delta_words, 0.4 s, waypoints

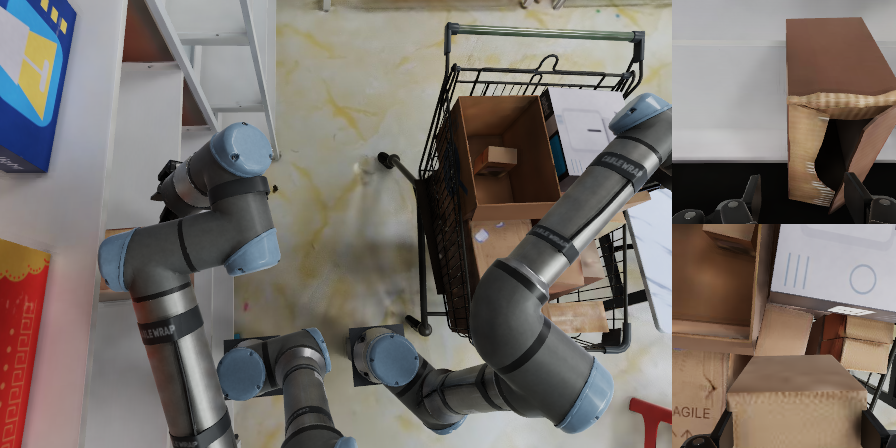R 690 809 305, -1 100 3, 99 0 17, 81. L -290 725 213, -64 77 -7, 11 0 -99, 60. Camera 1863, 5 96 26, 100 -5 0

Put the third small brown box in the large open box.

R left 157 down 9 away 67 ccw 8 close 11 L right 0 close 1
